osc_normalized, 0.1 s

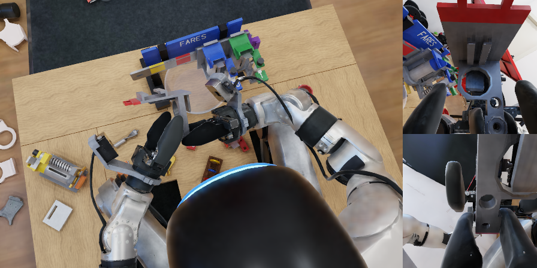R 231 15 416, -1 98 20, 49 18 -85, 21. L 270 28 424, 63 -74 23, -50 -16 85, 70. Camera 118 34 942, 21 -9 -97, -38 -92 0

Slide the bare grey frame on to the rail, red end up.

[0.000, 0.000, 0.000, 0.000, 0.000, 0.000, 1.00, 0.007, -0.010, 0.001, 0.000, 0.000, 0.000, -0.68]
